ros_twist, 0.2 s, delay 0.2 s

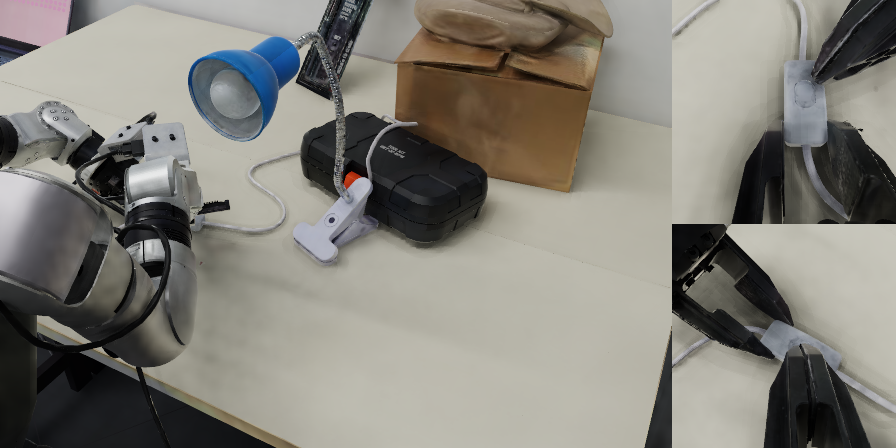R 360 58 39, 57 53 -62, 69 -73 2, 0. L 367 90 14, 17 -80 -58, -98 -21 1, 25. Camera -216 -490 587, 70 38 -60, 48 -88 0

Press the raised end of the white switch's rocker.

right_twist: {linear: {x: -0.013, y: -0.021, z: 0.013}, angular: {x: 0.00, y: 0.00, z: 0.00}}
right_gripper: {position: 0.000}
left_twist: {linear: {x: 0.000, y: 0.000, z: 0.000}, angular: {x: 0.00, y: 0.00, z: 0.00}}
left_gripper: {position: 0.014}
